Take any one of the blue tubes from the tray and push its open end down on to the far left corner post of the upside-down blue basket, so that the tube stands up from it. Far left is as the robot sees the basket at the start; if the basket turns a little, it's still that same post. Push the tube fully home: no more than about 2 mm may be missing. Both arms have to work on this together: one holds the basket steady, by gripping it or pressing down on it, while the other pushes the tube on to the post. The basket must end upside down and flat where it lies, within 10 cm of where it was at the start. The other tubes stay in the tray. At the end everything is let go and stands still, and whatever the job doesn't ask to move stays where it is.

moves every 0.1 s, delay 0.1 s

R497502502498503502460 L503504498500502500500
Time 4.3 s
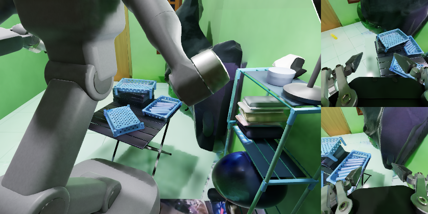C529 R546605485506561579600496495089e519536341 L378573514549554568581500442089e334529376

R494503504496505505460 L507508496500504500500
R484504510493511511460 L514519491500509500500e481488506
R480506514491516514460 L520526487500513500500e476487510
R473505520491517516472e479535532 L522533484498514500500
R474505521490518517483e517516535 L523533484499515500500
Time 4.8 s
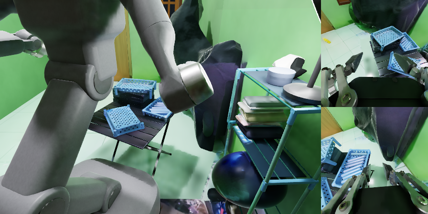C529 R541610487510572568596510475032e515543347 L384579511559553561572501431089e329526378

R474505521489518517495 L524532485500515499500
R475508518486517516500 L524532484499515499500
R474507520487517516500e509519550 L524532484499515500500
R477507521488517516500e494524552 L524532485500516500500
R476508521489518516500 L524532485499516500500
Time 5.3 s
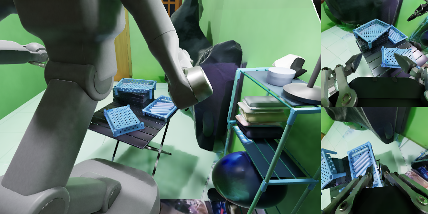C529 R529615494505588546575528440022e520552368 L397594504573553543550500414089e321528388

R476508521489519517500 L523532486499515500500
R474508521489520518500e493512551 L524531486500515500500
R478507521489520517500e504504549 L524532485500515500500
R480509518487518515500 L524532485500515500500
R477510519487518517500 L524532485500515499500
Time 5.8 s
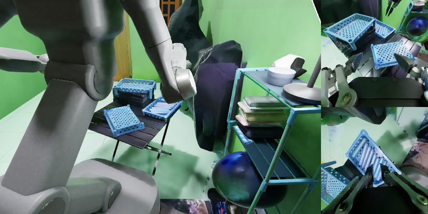C529 R518621501489596527540529413022e514560391 L410610497582553522525501403089e318534402

R474509520488519518500e504496543 L524531486499516499500
R478509518487520517500e521487536 L523532486499516500500
R486510513488517513500 L520528489500514500500
R488510512489515512500 L518525489500512500500
R487507509492510510500e511491518 L513518493500508500500
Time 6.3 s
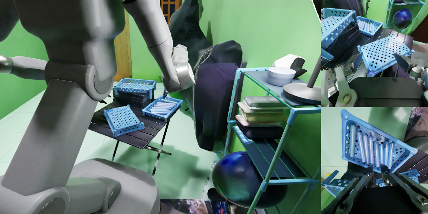C529 R506626508467594513502514401022e516558409 L422624490586552499499500400089e321543416

R493504506495506505500e514491511 L509512495500505500500
R501502502498502501500 L504506498
R502501500 L502502499
hold
hold
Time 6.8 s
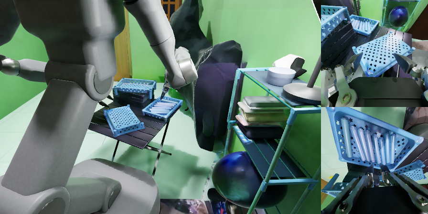C529 R503627510461592510494508401022e519555415 L426628489585552494492501400089e324546420

hold
R498513499497496500500 L502508501
R495526497494492500500 L504515503
R492533497495494500500e505491520 L505519503
R493530499497497500500e508491514 L505518504
R500522496497498499500 L503512503
R500515498 L503512503
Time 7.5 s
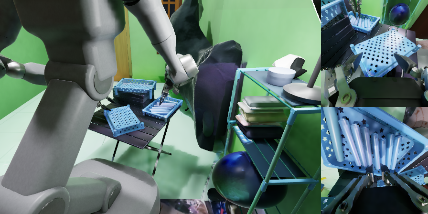C529 R501639509461592502502503400022e521553421 L428635490585552493492500400089e328549422

R497511501 L504514504
R496509500e507495503 L504512503
R497509500e510493503 L501510502
R503510498 L500509501
R502508498 L500508500
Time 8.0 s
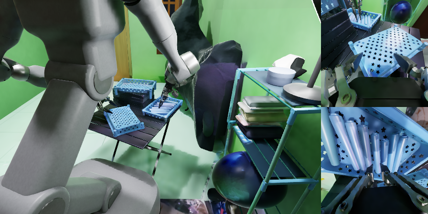C529 R500644510460592501502502400022e522551423 L429640491585552493492501400089e331552424

R500507499 L500506501
R499506500 L499506501
R498505500 L500505501
R498504500e504497502 L499505501
R498503500e505496503 L497504501
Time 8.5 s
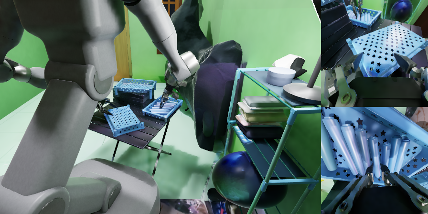C529 R500647509460592501502502400022e522551423 L429643491585552493492500400089e332552424

R502503499 L496505501
R502502499500500500478 L497504501
R501501500500500500478 L497504501
R501500499500500500481 L497504500
R500500499500500500481 L497504500
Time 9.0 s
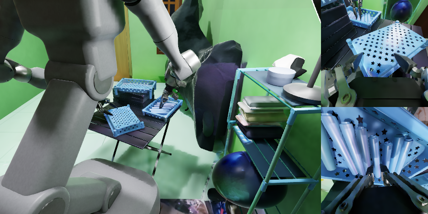C529 R500648509460592501502502400019e523550424 L429643491586551493492501400089e332553425

R500500499500500500481 L497504500
L497504500
L497504500
L497504500
L497504500
L497504500
L497504500
L497504500
L497504500
L497504500
L497504500
L497504500
L497504500
L497504500
R500494500 L497504500
R500487500 L497504500
R499474497504496495490 L497504500
R498465494508491491490 L497504500
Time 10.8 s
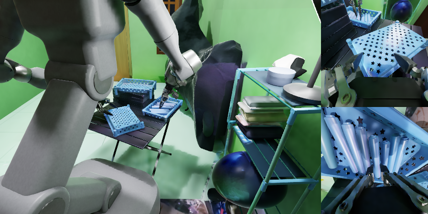C529 R500644509462592501503503400019e525550422 L429643491586551493492501400089e332553425

R490466489512486488490 L497504500
R485471486514485486490 L497504500
R476479483516483484490e521491468 L497504500
R470485483517481483490e518491473 L497504500
R466490481516480482490 L497504500
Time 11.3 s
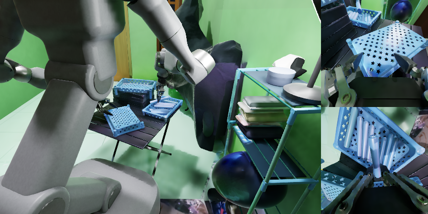C529 R496630505484597518528522406019e533548407 L429643491586551493492501400089e332553425

R462492482516480483490 L497504500
R459493484516480483490 L497504500
R459495484516481483490 L497504500
R457496488515481484490 L497504500
R455497491515481484490 L497504500
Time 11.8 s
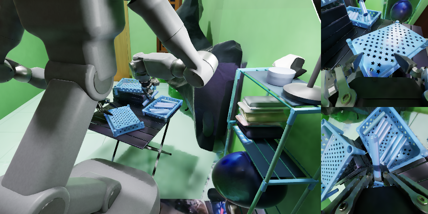C529 R482624500507588546564532430019e535548400 L429643491586551493492501400089e332553425

R455496498516481483490 L497504500
R455498500515481483490 L497504500
R456500506514482483490 L497504500
R458501512515482482490e474516508 L497504500
R460500518516482482490e474515509 L497504500
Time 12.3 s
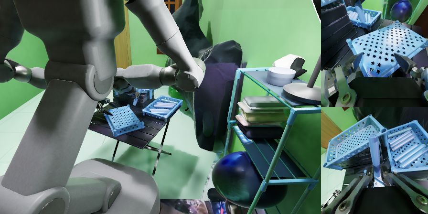C529 R462620503513566574591522464019e527553403 L429643491586551493492501400089e332553425

R461504517515482482490 L497504500
R466505517513484484490 L497504500
R472505519512486485490 L497504500
R484505513509490489490 L497504500
R493507505506494493490 L497504500
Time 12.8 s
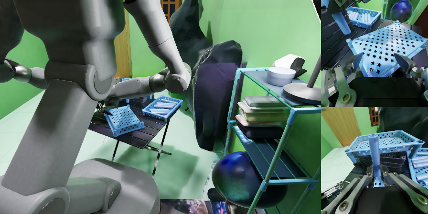C529 R446620512506543590600501493019e518557409 L429643491586551493492501400089e332553425

R499505501503497497490 L497504500
R498502500 L497504500
R498499501 L497504500
L497504500
L497504500
L497504500
L497504500
L497504500
L497504500
L497504500
L497504500
L497504500
L497504500
R501507498503500499490 L497504500
R502512497505500498490 L497504500
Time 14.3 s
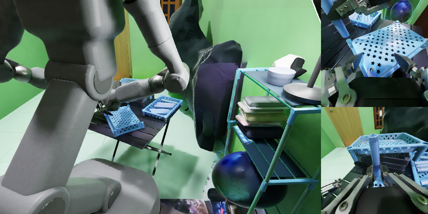C529 R445622513504538593600497497019e516558410 L429643491586551493492501400089e332553425

R503515494503500498490 L497504500
R502511495503500499490 L497504500
R501508497504500500490 L497504500
R500509497 L497504500
R500509497 L497504500
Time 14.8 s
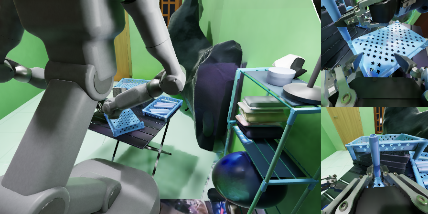C529 R446626512504531595600495497019e513559410 L429643491586551493492501400089e332553425

R499507501497501500490 L497504500
R500507503494501500490 L497504500
R500504502495500500490 L496504500
R500502503495500500490 L496504500
R501504504493500500490 L497503500
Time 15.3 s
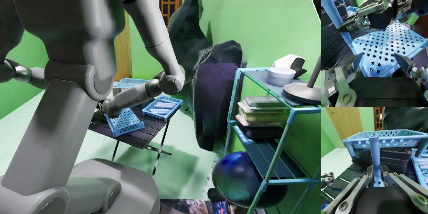C529 R446629513505536593600494497019e512559410 L429643491586551493492501400089e332553425

R500501504496500501490 L497503500
Re500501496 L497504500
Re499501495 L497504499
R502501498 L497504499
R502501498 L497504499
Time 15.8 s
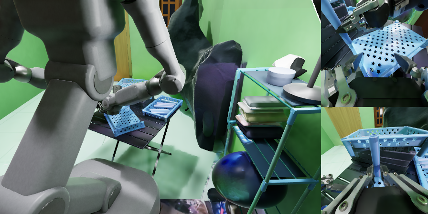C529 R445629514504540591600495498019e513559411 L429643491586551494492501400089e332553425

R502501499 L497504499
R502501499 L497504499
L497504499
L497504499
L497503499
L497503499
L497504499
L497504499
R500504500 L497503499
R500507500 L497503499
R501509498 L497504499
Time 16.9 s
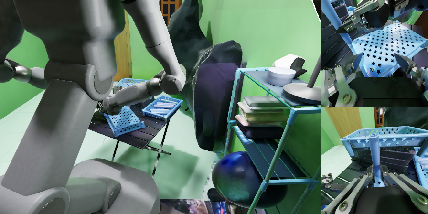C529 R446630514504540591600495498019e513559410 L429643491586551494492501400089e332553425

R501509497 L497504499
R500507497 L496504499
R500509496 L496503499
R500508496 L496504499
R500508496 L496504499
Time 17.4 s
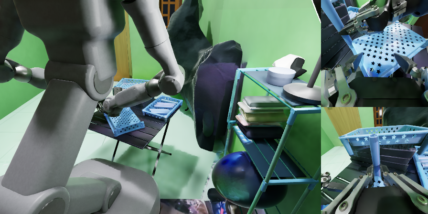C529 R446631514504539592600496497019e512560410 L429643491586551494492501400089e332553425

R500508496 L497503498
R500508496 L497503498
R500508496 L497503499
R500508496 L497503499
R500508496 L497503498
R500508496 L497503498
R500508496 L497503499
R500508496 L497503499
R500508496 L497503498
R500508496 L497503498
R500508496 L497503498
R500508497498500499525 L497503499
R500508498498500499525 L497503499
R499502484499500499522 L496493498
R496491475500499500508 L496484498
R495494477 L499483500
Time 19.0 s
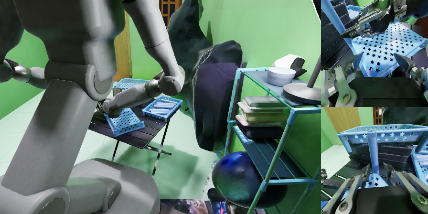C529 R447632511505540591600494497042e512560409 L428643491585552494492500400089e331552424

R496493482 L498481503
R496490484 L493483502
R496491482 L491484502
R497493486e503500487 L495485501
R497494489e501500488 L496487501
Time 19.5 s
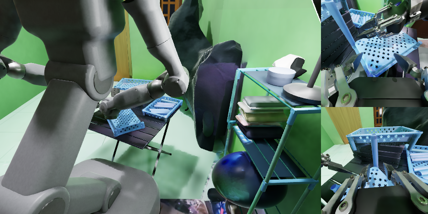C529 R446629502505541591600494498043e516559404 L424636491585552494492500400089e327549423

R498495491 L497489501
R499495494 L498491501
R499496495 L499492501
R498497495 L499492501
R497497494 L498492501
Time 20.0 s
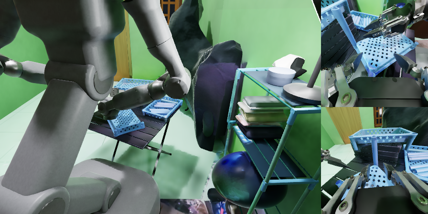C529 R446627498505541591600494498043e517559400 L422633491585552494492500400089e325547422

R497496494 L498492501
R498497496 L499493501
R498499498 L501495501
L502496501
L502496501
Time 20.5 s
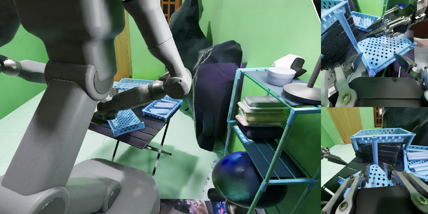C529 R445626496504541591600494498043e517559399 L421632491585552494492500400089e324546422

L502496500
L502496500
L501498501
hold
hold
hold
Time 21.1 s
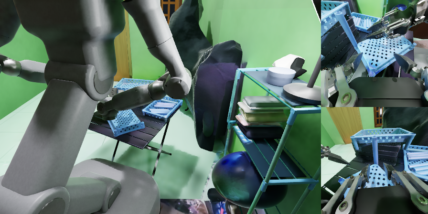C529 R445626496504541591600494498043e517559399 L422631491585552494492500400089e324546422

hold
hold
hold
hold
hold
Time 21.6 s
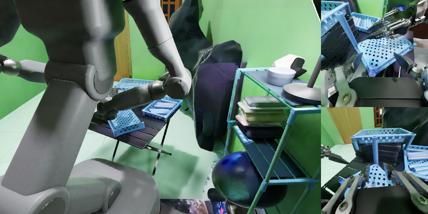C529 R445626496504541591600494498043e517559399 L422631491585552494492500400089e324546422

hold
hold
hold
hold
hold
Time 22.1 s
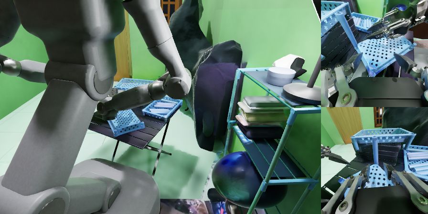C529 R445626496504541591600494498043e517559399 L422631491585552494492500400089e324546422

done
